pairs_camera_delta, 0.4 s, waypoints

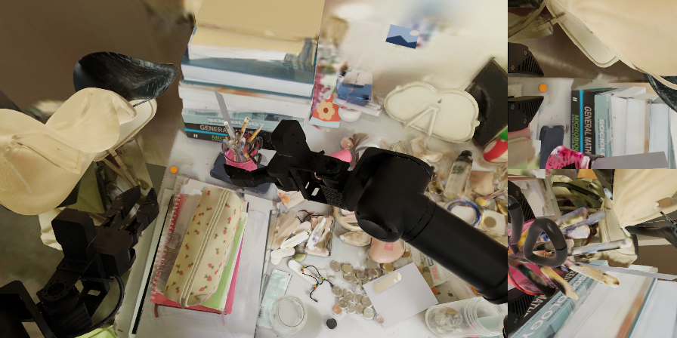R -36 -31 743, -73 -18 66, 54 -74 39, 76. L -221 53 675, 15 -56 81, 99 15 -8, 25. Camera 744, 0 -46 -89

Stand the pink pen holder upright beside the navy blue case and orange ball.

R: position x=-97 y=-22 z=+15 rotation rx=+0.3 ry=+2.0 rz=+3.9 grip=-41 | L: position x=-1 y=+0 z=+0 grip=+1
